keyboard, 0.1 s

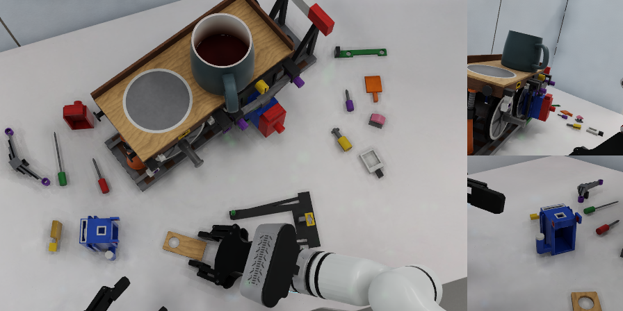R -46 907 133, -75 62 24, 30 0 95, 38. L -121 804 52, 62 20 76, 78 -22 -58, 62. Camera 922, 0 96 30, 100 0 0

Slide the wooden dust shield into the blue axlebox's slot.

R> a1 s1 x17 L> a2 r4 s7 q4
